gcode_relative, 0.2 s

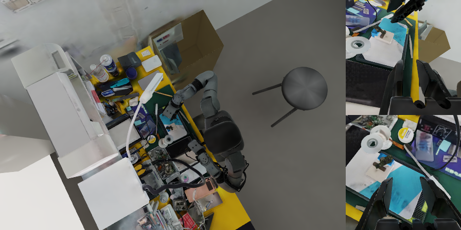R 187 -218 76, 59 31 -74, 49 -87 3, 45. L 112 -60 95, 3 -89 -46, -95 -17 27, 22. Camera 249 -8 1422, -7 -15 -99, -91 42 0

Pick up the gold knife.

T1 G91 G1 X-0.9 Y-7.1 Z0.4 A0.1 B-0.6 C-3.8 S43.8
T2 G91 G1 X0.3 Y-11.1 Z-3.2 A0.6 B-0.3 C0.1 S21.1
